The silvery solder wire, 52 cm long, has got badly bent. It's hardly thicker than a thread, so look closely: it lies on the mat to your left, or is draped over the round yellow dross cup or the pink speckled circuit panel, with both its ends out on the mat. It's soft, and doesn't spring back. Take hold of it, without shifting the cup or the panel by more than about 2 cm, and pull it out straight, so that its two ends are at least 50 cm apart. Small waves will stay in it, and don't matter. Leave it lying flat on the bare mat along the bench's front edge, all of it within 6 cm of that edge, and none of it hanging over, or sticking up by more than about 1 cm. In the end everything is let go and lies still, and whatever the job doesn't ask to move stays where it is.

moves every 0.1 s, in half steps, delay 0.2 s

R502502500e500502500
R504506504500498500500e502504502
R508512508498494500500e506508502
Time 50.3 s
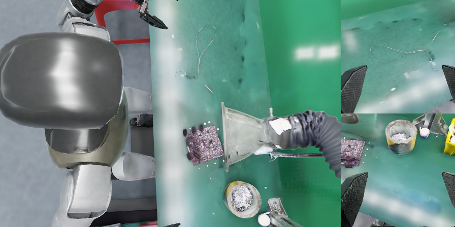C581 R510643200575557535540504408083e443637198 L503644338577557472468497405082e439641334

R514518512496490498500e510512504
R518526518494486498500e514516506
R522532526492482500500e516520508
R525538534490478500500e520522508
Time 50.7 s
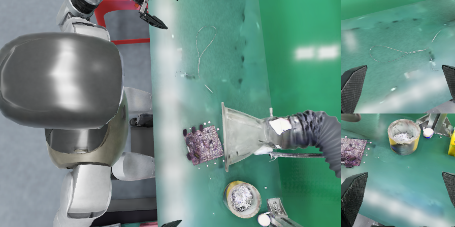C581 R512646202573556538543504410083e444639199 L503644338577557472468497405082e439641334

R527540544488474498500e524526512
R527544556488468496500e526528514
R527544568484462496500e528528516
R525544580482456494500e532528517
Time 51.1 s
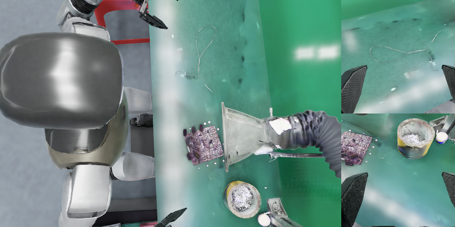C581 R517652209569557545555500416083e448643201 L503644338577557472467497405082e439641334

R523540590480452492500e534528521
R518538600478448490500e536528523
R512534608476444486500e538526523
R504530616474440484500e538524525
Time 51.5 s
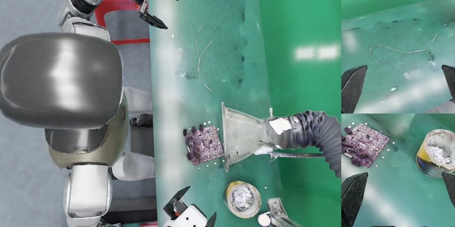C581 R521659223558559556574490433083e454648204 L503644338577557472467497405082e439641334

R498524620472436480500e540522527
R490516622472434476500e540520527
R482512620472434474500e538518529
R474508616472434472500e536514529
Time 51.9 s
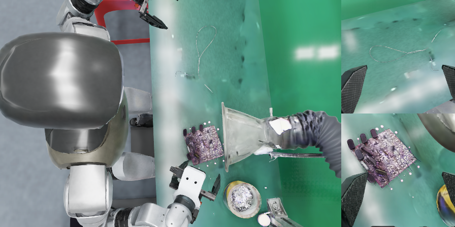C581 R522664242543563565590474466083e461652209 L503644338577557472467497405082e439641334

R468506607473436468500e534512529
R464504599475440468500e530510526
R463500591477442466500e528508526
R463498581479446468500e528506524
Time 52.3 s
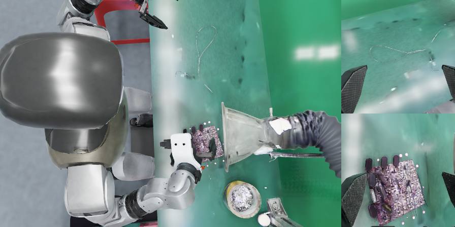C581 R519666261529568568590456506083e467655214 L503644338577557472467497405082e439641334

R463496569480452470500e524504522
R465496557482458472500e520504518
R469494548486466476500e516502516
R475494536492474480500e512502512
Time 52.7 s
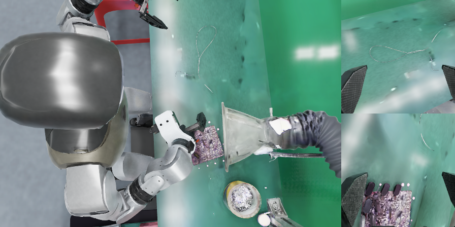C581 R513667273521572566574445537083e472656217 L503644338577557472467497405082e439641334

R484492526496482486500e508502508
R490492516500490492500e504500506
R496490512502494494500
R496492508502496496500
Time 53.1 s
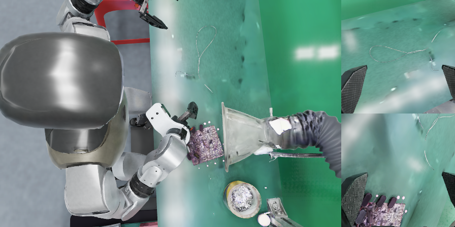C581 R510667278519575564564441550083e473656219 L503644338577557472467497405082e439641334

R496492508502496496500
R496492508
R498492508
R500492506
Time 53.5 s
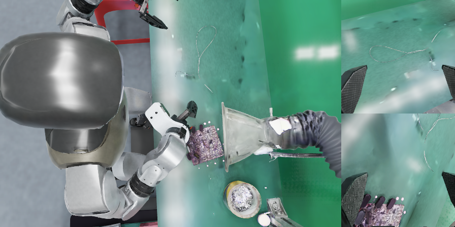C581 R509667278519575564563441551083e473656219 L503644338577557472467497405082e439641334

R500494502
hold
hold
hold
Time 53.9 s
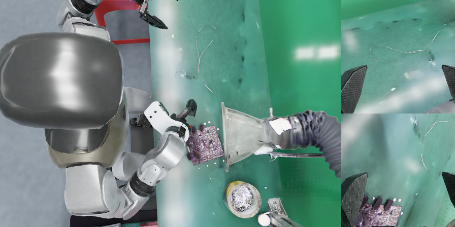C581 R509666279519574565561439551083e474656219 L503644338577557472467497405082e439641334

hold
R508504506494500498460
R518506514490502496460
R526512518486504496464
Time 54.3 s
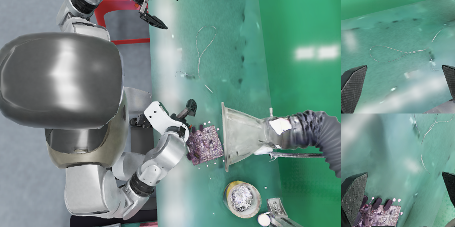C581 R509666279520574565561439551075e474656220 L503644338577557472467497405082e439641334

R526514516484506496483e542492515
R524514514484506496494e544488511
R522514514484506496500
R524516516486506496500
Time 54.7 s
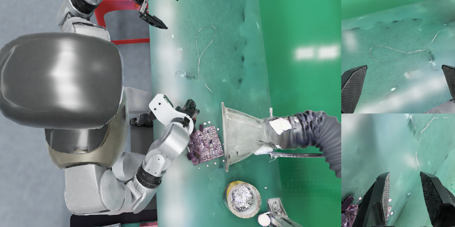C581 R514666283523577559558440555033e480655224 L503644338577557472467497405082e439641334

R526514518484506496500
R528514516484506496500
R528512514484506496500e538482519
R528514512484508494500e540480515
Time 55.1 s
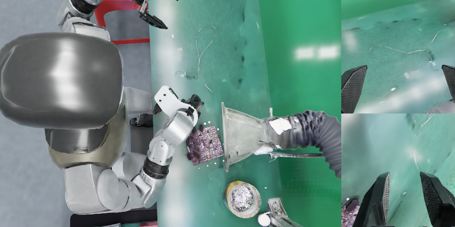C581 R518668286527581552557443559032e486654227 L503644338577557472467497405082e439641334

R528514514484508494500
R526514516486508496500
R530510516486506494500
R530510512486506494500
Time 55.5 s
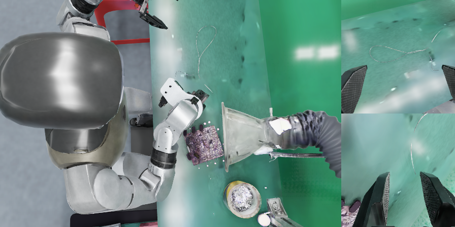C581 R522670289532584544557446563032e492651231 L503644338577557472467497405082e439641334

R530514510486508492500
R528520510484508492500e522480520
R530522510484508490500e524478522
R526524510484506494500
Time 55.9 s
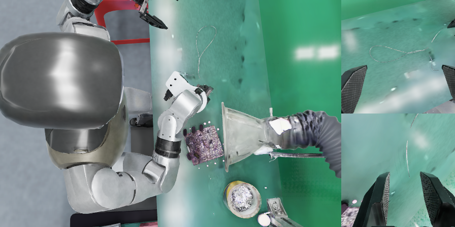C581 R526672292536586536556450566032e495648236 L503644338577557472467497405082e439641334

R520524508488506496500
R520520508494504498500
R520522506
R518518506
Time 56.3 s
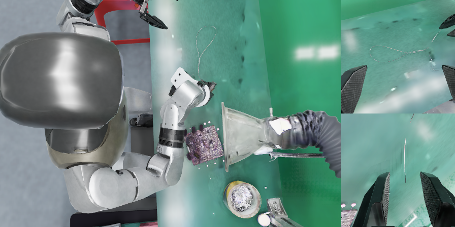C581 R530676294541587527555453569032e498646240 L503644338577557472467497405082e439641334

R514512506
R510506504
R510502504
R508500504502502498468
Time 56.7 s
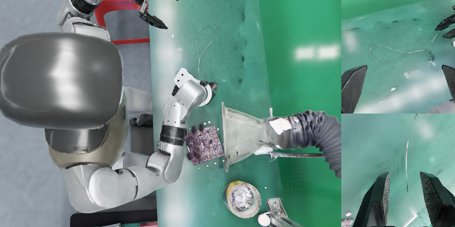C581 R532679295541587526555454569032e497646241 L503644338577557472467497405082e439641334

R506498502502502500468
R506496502502502500483e508492500
R504496500
R504498500
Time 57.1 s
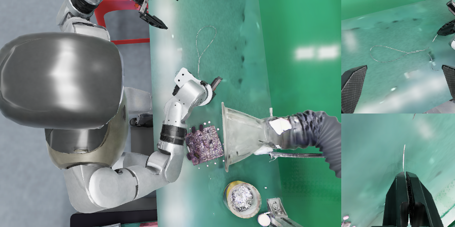C581 R532680295541587527555453569000e497646241 L503644338577557472467497405082e439641334

R504498500
R498498498
R492496496
R480496492510506508500
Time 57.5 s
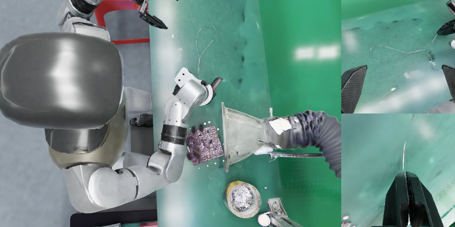C581 R532680295541587526556453568001e498645241 L503644338577557472467497405082e439641334

R474498488520510514500
R480496492518508512500
R480492492518508512500
R476492492518508514500
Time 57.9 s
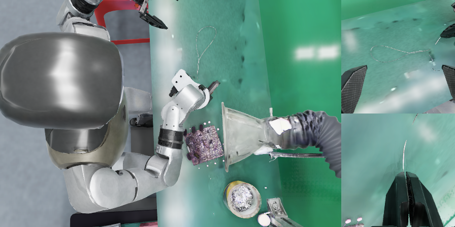C581 R529680294537588530561452563001e496647238 L503644338577557472467497405082e439641334

R470494486522510516500
R480494492516506510500
R482494490516506510500e494504474
R480494486518506512500e492504470
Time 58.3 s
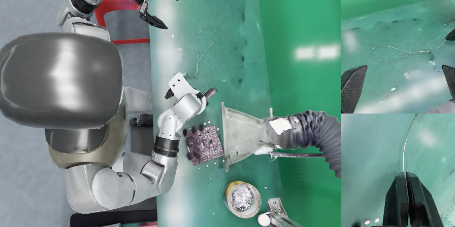C581 R525680292532587538568451555001e493650234 L503644338577557472467497405082e439641334

R472498480520508516500
R476496492516504512500
R486492488516506510500
R486496484516506512500
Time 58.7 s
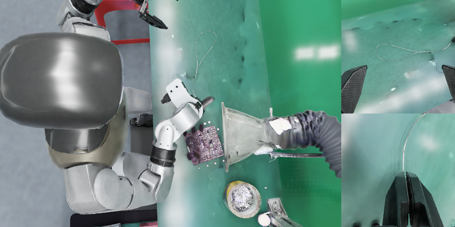C581 R521679289527585544574452547001e490651229 L503644338577557472467497405082e439641334

R482496480518506514500
R484494486516504512500
R486494486516504510500
R488496488514504508500
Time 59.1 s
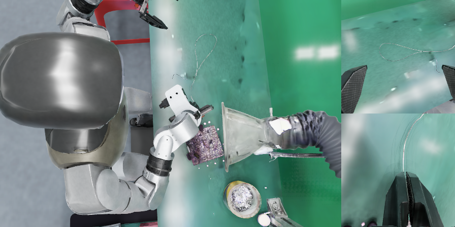C581 R519679285523583550580454539001e487653225 L503644338577557472467497405082e439641334

R488496486514504508500
R490496490512502508500
R490496490510502508500
R490498492510502508500
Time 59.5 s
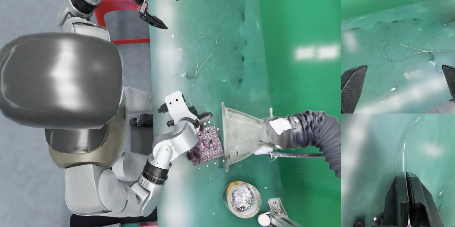C581 R518679282521580556583455533001e483654221 L503644338577557472467497405082e439641334

R490498492508502506500
R490498494508500506500
R490498494508500504500
R490498492508500506500
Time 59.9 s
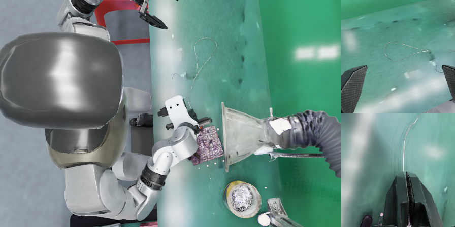C581 R517679281519578560586457529001e481654219 L503644338577557472467497405082e439641334

R490498492508502506500
R490498492508502506500
R490498492508502506500
R490498492508500506500
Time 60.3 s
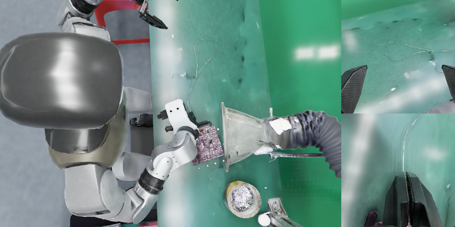C581 R516679279518576562587459525001e479654217 L503644338577557472467497405082e439641334

R490498494508500506500
R488498494508500506500
R490498494508500506500
R492498496506500504500
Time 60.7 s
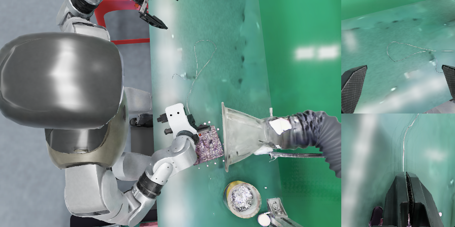C581 R516679278517574565589460522001e477654216 L503644338577557472467497405082e439641334

R492498500
R492500502
R492500502
R492500502
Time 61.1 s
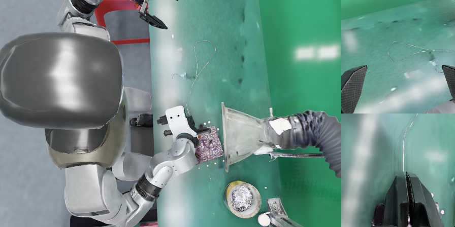C581 R515678277516573567590461520001e476654215 L503644338577557472467497405082e439641334

R492500502
R494502502
R496502500
hold
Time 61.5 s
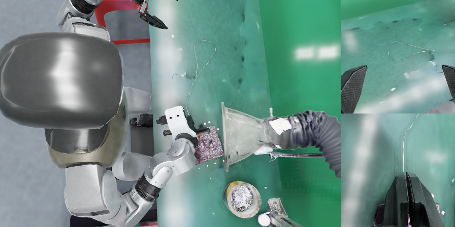C581 R515678277516572567590461520001e475654215 L503644338577557472467497405082e439641334

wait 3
L502500500e500500500
L506502496502502500500e502498502
L512504492502504500500e504498504
L518506486504508500500e506496506
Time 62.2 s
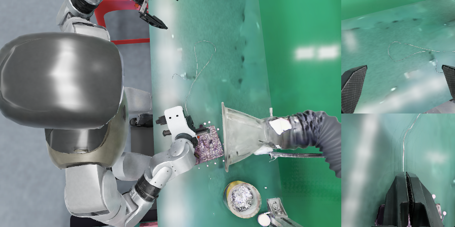C581 R514678277515572567590462521001e475654215 L503644338577557472468497405082e439641334

L524508482506510500500e508494510
L530512476506512498500e508492510
L534514471506514498500e510492512
L537514465506514498500e512492514
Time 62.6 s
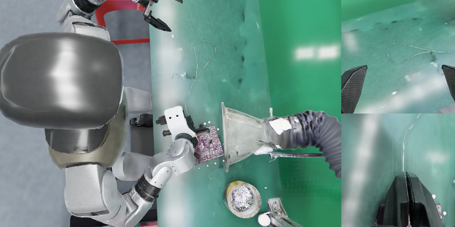C581 R514678277515572567590462521001e475654215 L506646336576558471465500406082e440640335

L539516461506514498500e514490516
L537518455504514498500e514488516
L537518449502514498500e516488516
L533520447500512498500e516488516
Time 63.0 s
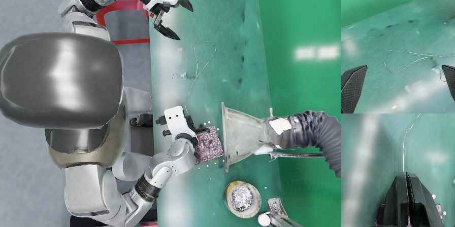C581 R514678277515572567590462521001e475654215 L513649331574559468458504409082e442639338

L529522444500510498500e516488514
L525524442498508500500e516486514
L521526442496506502500e518484516
L513530446496504504500e518484514
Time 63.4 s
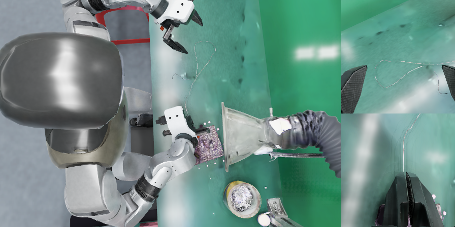C581 R514678277515572567590462521001e475654215 L518653323572560465452506412082e445636340

L507532450494500508500e518486512
L501532456496496510500e518486512
L495534460496494512500e518484512
L489538466498492514500e514484510
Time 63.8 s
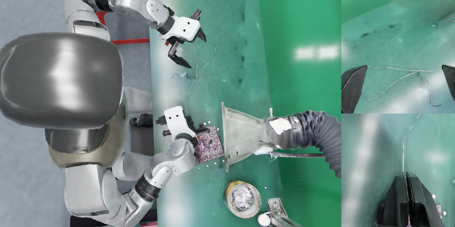C581 R514678277515572567590462521001e475654215 L521658315570562464451504413082e448633343

L484538472498490516500e514484510
L480538480500488516500e514486508
L476536486502486518500e512486508
L474534490504486518500e512488506
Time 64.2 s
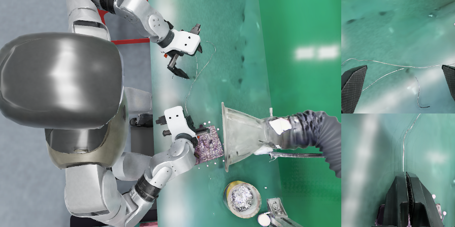C581 R514678277515572567590462521001e475654215 L518666310565569468456500410082e451630345

L472530494504488518500e510488506
L472528498504490516500e508490504
L476522500504490514500e506490504
L480518500504492512500e506492502
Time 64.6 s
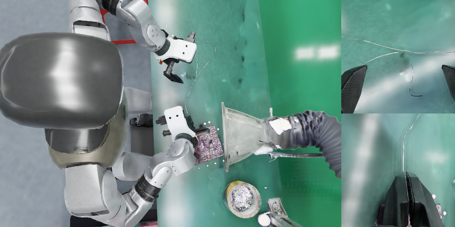C581 R514678277515572567590462521001e475654215 L514672309559577476464499407082e453628346

L484514500502494508500e504496502
L490506498500496504500e502498500
L496502498e502498500
L498498496
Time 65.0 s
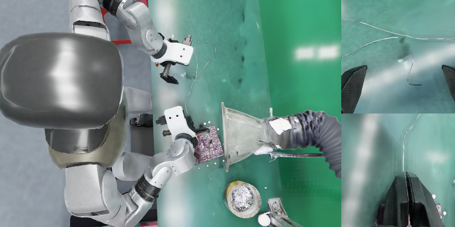C581 R514678277515572567590462521001e475654215 L510675310555581481469499405082e454626347

L500498496
L500498496
L500498496
L502496496
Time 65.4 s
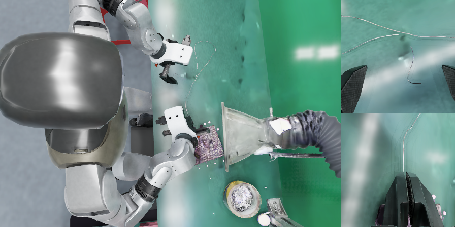C581 R514678277515572567590462521001e475654215 L510676310555582482469499405082e453626347

hold
hold
hold
hold
L500502498502498502460
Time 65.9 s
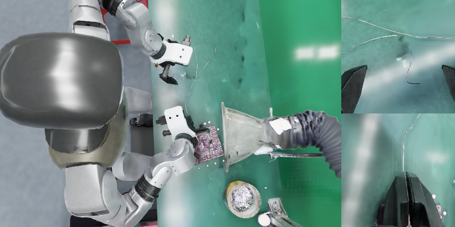C581 R514678277515572567590462521001e475654215 L510676310555582481469499405082e454626347

L498504496502494502460
L494508494500494504470
L492512494500494506489
L494510494500494504500
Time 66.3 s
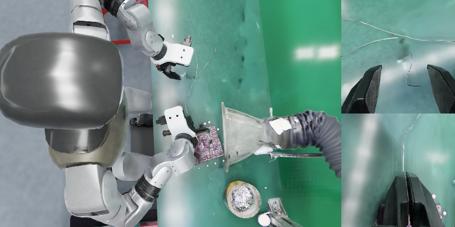C581 R514678277515572567590462521001e475654215 L510675309555582483471499404045e455627347

L494510496500492506500
L494510496500492506500
L494510494500492504500
L492512496500492504500
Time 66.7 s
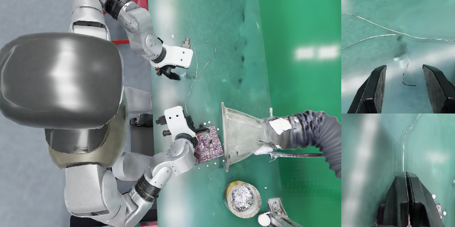C581 R514678277515572567590462521001e475654215 L510676308555582485475499403039e455629346

L494510496500492504500
L498506496
L496508494500496504500
L496510496500494504500
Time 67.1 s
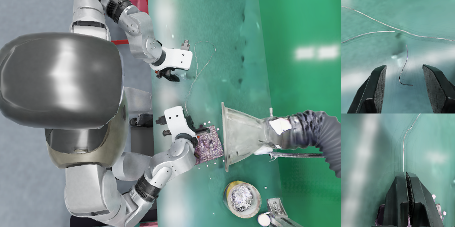C581 R514678277515572567590462521001e475654215 L509678308554583488480499402039e456632346

L496510496500492504500
L496512496500492506500
L496510496500492504500
L496512496500492506500
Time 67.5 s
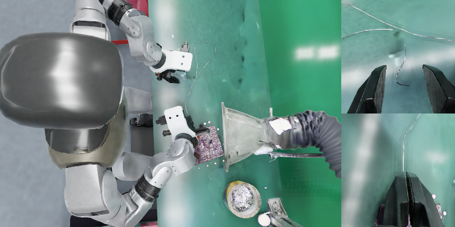C581 R514678277515572567590462521001e475654215 L509679307553584490483499401039e457634345

L496512496500492504500
L496512496500492504500
L494510496500492504500
L496510498502494504500
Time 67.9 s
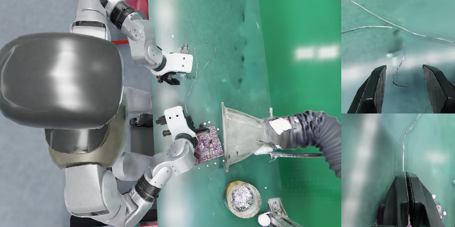C581 R514678277515572567590462521001e475654215 L509680306552585492488499401039e457636343

L496510496
L498510498
L498510498
L500510500
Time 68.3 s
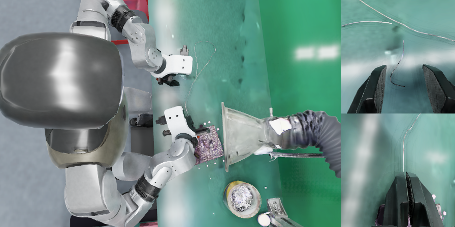C581 R514678277515572567590462521001e475654215 L509682306551586495491499400039e458638342

L500512498
L500512500
L498512500
L500500500
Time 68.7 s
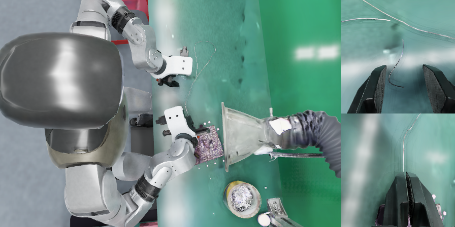C581 R514678277515572567590462521001e475654215 L509683305550586495492499400038e458639342

L500500500500500500500
hold
hold
L500504498500500500481
